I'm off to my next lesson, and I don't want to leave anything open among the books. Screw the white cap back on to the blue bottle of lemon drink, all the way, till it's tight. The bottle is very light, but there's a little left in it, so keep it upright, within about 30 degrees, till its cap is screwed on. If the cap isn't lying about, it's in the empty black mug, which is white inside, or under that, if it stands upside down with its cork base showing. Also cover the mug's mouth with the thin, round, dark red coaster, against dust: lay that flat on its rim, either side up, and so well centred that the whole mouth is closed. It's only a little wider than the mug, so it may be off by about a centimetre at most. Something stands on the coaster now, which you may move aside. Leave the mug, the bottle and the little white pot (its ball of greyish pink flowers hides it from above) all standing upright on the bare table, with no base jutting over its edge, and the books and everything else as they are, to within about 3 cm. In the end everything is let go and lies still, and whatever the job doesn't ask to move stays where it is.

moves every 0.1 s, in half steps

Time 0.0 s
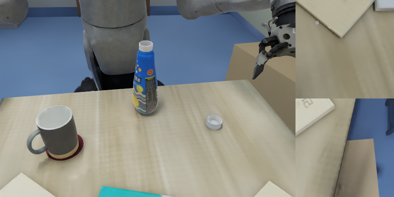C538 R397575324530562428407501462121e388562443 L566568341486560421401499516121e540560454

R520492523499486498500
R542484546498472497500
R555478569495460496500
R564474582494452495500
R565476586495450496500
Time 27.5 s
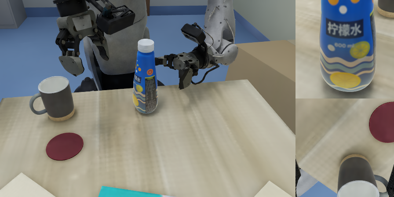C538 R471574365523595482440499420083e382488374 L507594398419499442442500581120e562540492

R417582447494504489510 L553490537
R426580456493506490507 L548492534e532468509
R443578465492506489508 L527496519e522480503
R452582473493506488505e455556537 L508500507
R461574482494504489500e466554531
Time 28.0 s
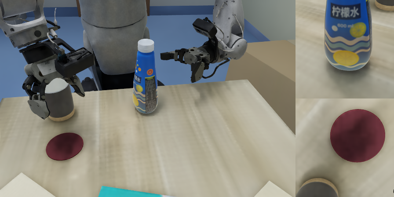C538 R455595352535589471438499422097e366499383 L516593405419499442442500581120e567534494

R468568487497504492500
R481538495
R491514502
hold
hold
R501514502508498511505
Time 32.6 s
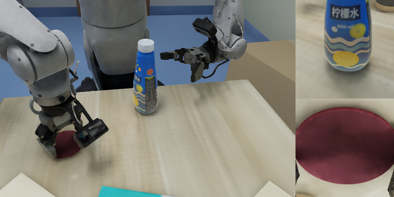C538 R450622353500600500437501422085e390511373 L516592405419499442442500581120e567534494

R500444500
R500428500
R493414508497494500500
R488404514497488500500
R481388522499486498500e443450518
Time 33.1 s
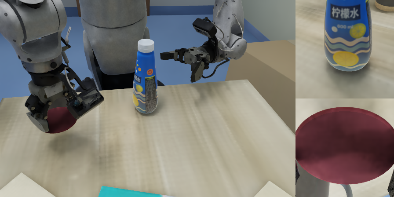C538 R448602356499600500442500419085e382500374 L516592405419499442442500581120e567534494

R478378527499486498500e435452527
R477394533498484497500
R475414534498478497500
R474436535499478498500
R476452531497482500500
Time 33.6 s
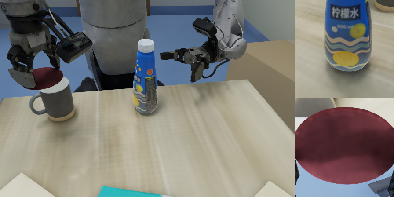C538 R441580366500600500457500410085e369490380 L516592405419499442442500581120e567534494

R486474518499490498500
R495490504
hold
hold
hold
R502514519
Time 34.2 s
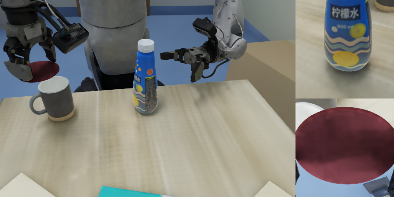C538 R440578367501600500459500409085e367488382 L516592405419499442442500581120e567534494

R501530537
R496548561
R495556569
R496556564
R496554551
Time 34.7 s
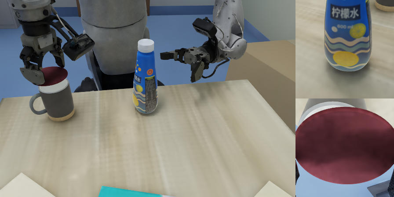C538 R439590380501600499459500409085e367494382 L516592405419499442442500581120e567534494

R499544528
R500534513
R501522502
R501516502
R503508500498500501519
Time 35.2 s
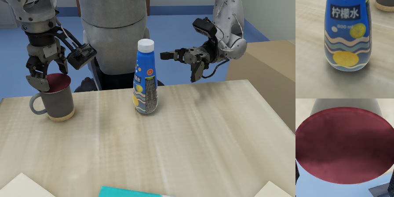C538 R439597383501600500459500409088e368498381 L516592405419499442442500581120e567534494

R500502500498500501519
R501500502500500500513
hold
hold
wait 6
R500482500
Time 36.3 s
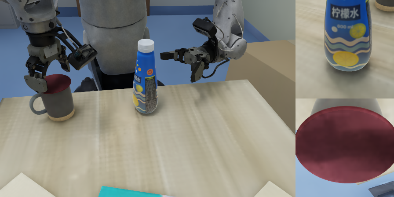C538 R439597383501600500459500409103e368498381 L516592405419499442442500581120e567534494

R500462500
R508432491
R518412487
R525416481
R525426481
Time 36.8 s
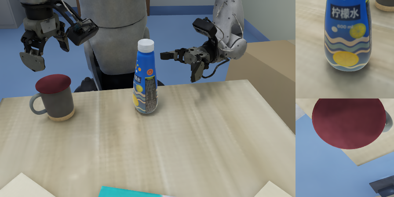C538 R442579382500600501458501409103e368490381 L516592405419499442442500581120e567534494

R516458488
R508486494
hold
hold
hold
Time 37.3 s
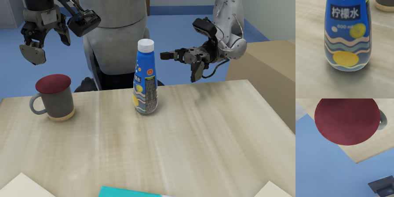C538 R444576381501600500459500409103e368488381 L516592405419499442442500581120e567534494

hold
hold
hold
hold
hold
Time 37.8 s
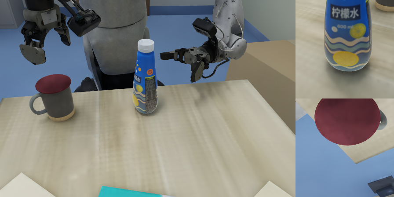C538 R444576381501600500459500409103e368488381 L516592405419499442442500581120e567534494

hold
hold
hold
hold
hold
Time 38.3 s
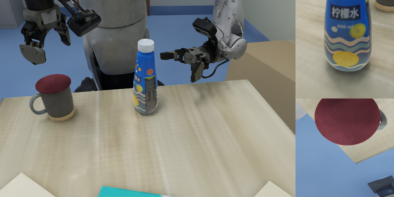C538 R444576381501600500459500409103e368488381 L516592405419499442442500581120e567534494

done
